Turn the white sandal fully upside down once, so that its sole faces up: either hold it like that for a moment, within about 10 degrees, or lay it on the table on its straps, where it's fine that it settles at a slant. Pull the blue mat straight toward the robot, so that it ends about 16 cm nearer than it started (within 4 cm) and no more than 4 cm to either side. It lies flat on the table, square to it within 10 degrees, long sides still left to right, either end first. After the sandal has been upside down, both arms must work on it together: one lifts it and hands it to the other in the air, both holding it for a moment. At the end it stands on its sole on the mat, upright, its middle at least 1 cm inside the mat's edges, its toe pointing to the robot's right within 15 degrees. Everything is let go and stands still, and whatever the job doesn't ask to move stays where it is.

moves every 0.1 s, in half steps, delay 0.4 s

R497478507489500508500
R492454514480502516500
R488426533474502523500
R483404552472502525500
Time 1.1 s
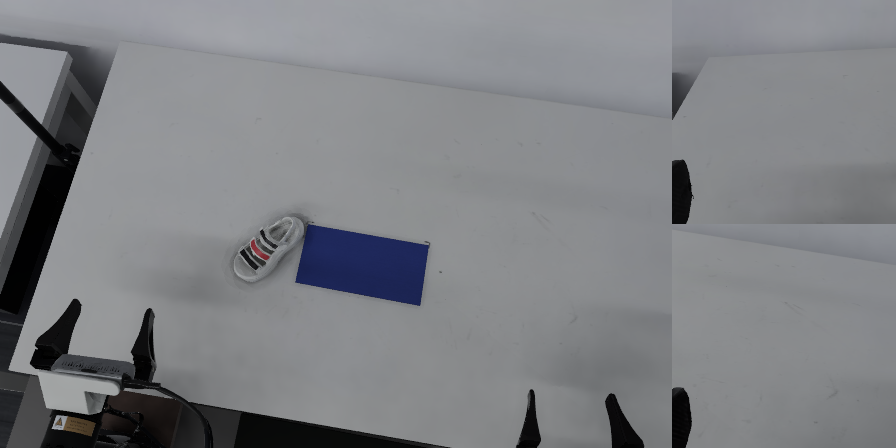C570 R575698258509530595599490493089 L431694284512522597599504487089

R481412564474504523493
R478426569475504521493
R474442572476506514493
R477450573477508510500
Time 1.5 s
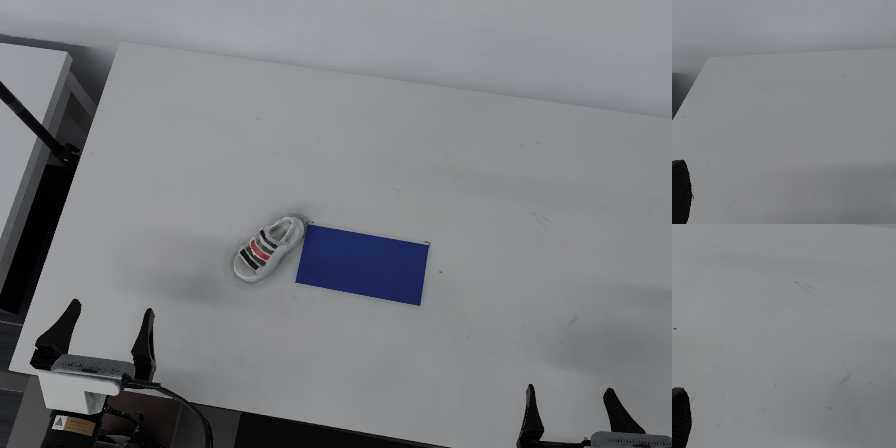C570 R574694260506544590600498494089 L431694284512522597599504487089

R477458575481508507494
R475464574483506505500
R468472573484504503494
R466476571486504502500
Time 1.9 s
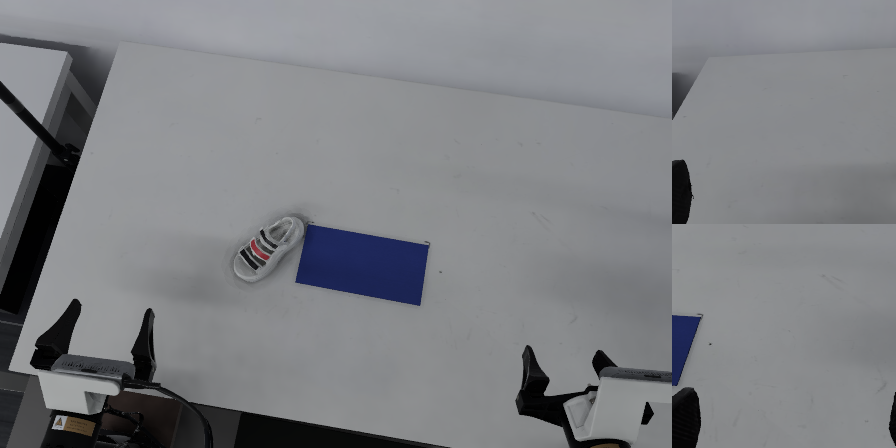C570 R569685270501560580599510492080 L431694284512522597599504487089

R464482570486504501495
R463482566488504500500
R462486562489502498494
R460490558491502497500
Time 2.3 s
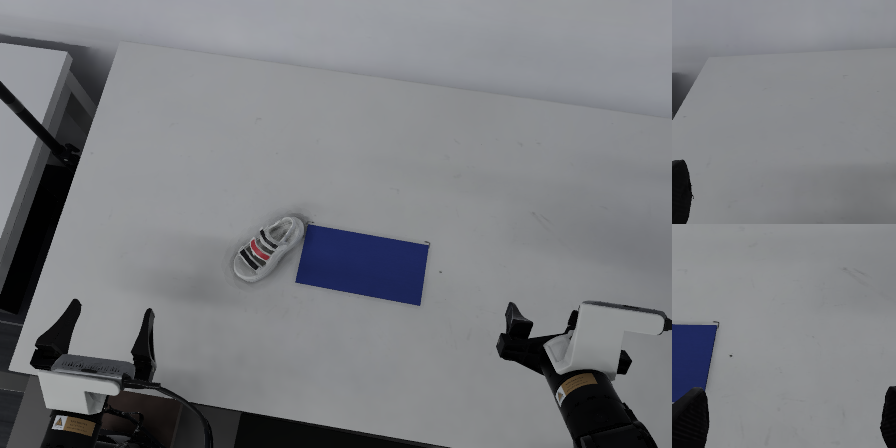C570 R563684282499571570598513487072 L431694284512522597599504487089

R459492554491502497495
R459494552491504496500
R456496549493502495494
R455496545495502495495
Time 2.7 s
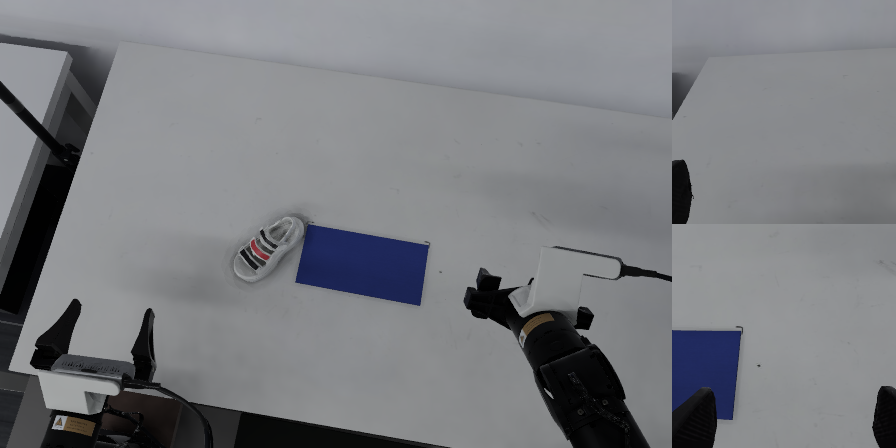C570 R555687293498579562598514485065 L431694284512522597599504487089

R454496539497502494494
R456494536497502492500
R455496533497502492495
R457494530499502492500
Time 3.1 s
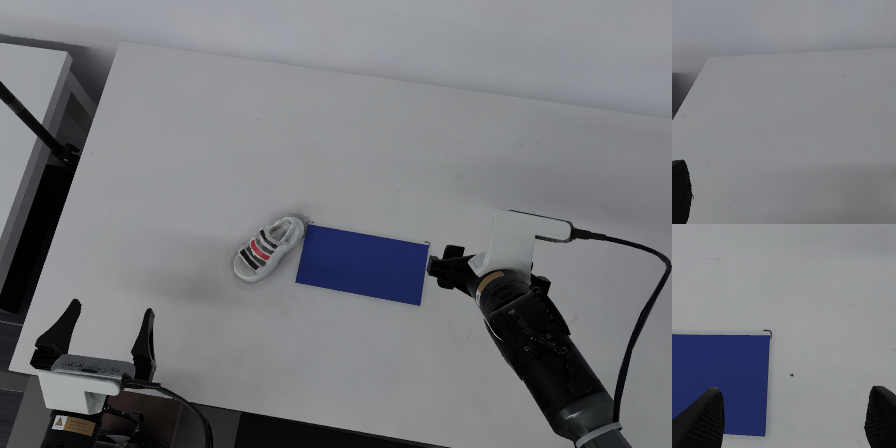C570 R545693302499584554598513483059 L431694284512522597599504487089

R456496526499502492495
R456494524501504492500
R479476516503504493500
R482472513505502493495
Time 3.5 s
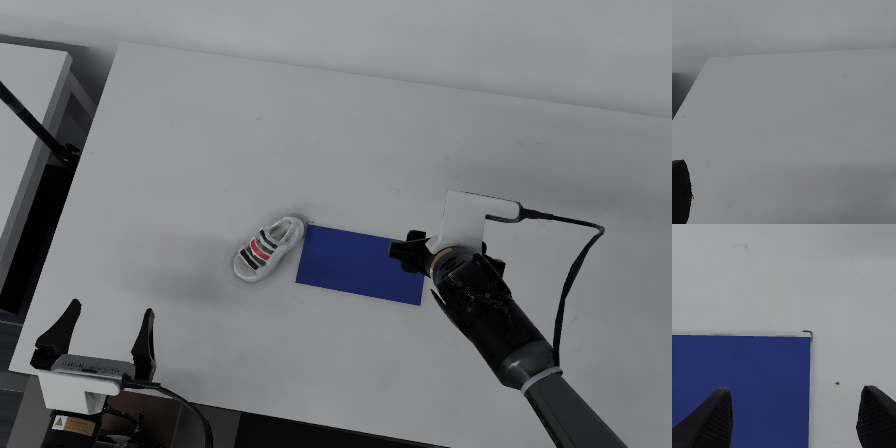C570 R535701308500588548598510483052 L431694284512522597599504487089

R486468513505502493500
R482468511505502493500
R493460507507502495500
R497454507507502495500
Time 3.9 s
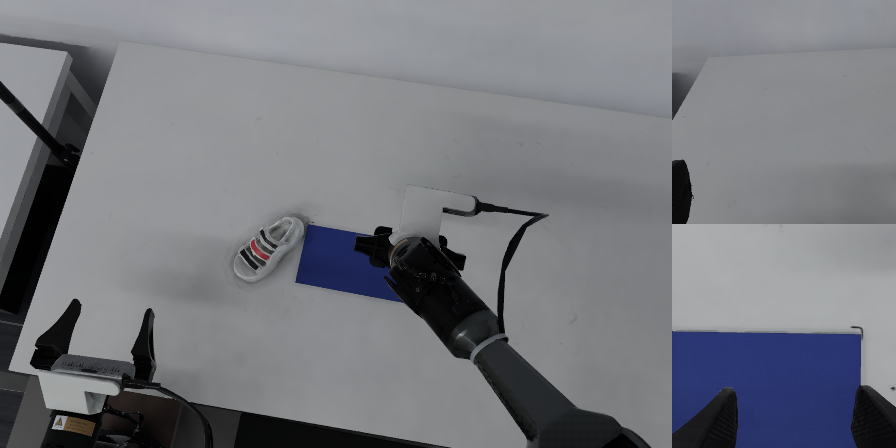C570 R525709311502590543598507482047 L431694284512522597599504487089

R501452508509502494500
R501450508509502494500
R501450506509502494500
R503448508509502494500
